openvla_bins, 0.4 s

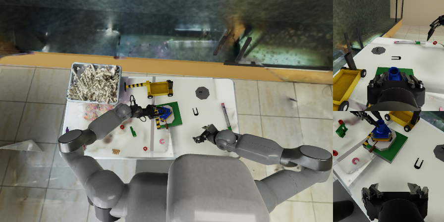R 196 136 1284, -31 0 95, 70 -67 23, 88. L -18 1 1336, 83 -5 56, 26 92 -31, 33. Camera 1388, 1 -31 -95

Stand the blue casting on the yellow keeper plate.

128 128 128 128 128 128 255 128 128 129 128 128 128 0
